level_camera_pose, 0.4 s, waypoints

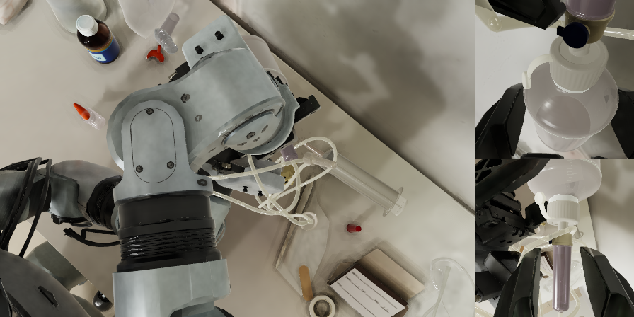R 31 455 109, 22 97 14, 84 -26 48, 30. L 19 506 167, 44 -27 86, 76 62 -20, 60. Camera 746, -1 99 17, 100 1 0
R508614277522597514584474548030 L505627292544473586576562480060

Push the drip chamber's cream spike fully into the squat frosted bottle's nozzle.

R508612277522597514585474547030 L505626292544473586576562481042
